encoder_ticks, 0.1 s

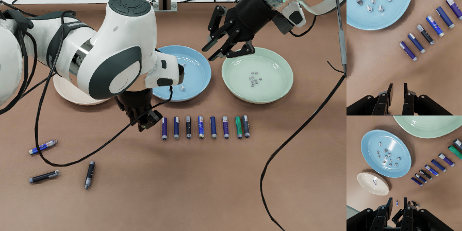R joints 34 34 -13 -90 55 120 46, 606 -103 196, -12 62 -78, -82 -50 -27, 25. L joints -54 35 12 -98 -9 130 3, 479 68 89, 0 1 -100, -66 -75 -1, 24. Camera -8 -2 854, 55 -1 -83, -1 -100 1
2437,2437,1898,1025,2678,3416,2576,25,1434,2445,2183,932,1950,3524,2081,24

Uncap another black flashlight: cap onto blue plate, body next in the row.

2446,2341,1893,902,2643,3373,2528,25,1451,2393,2164,852,1967,3564,2199,24
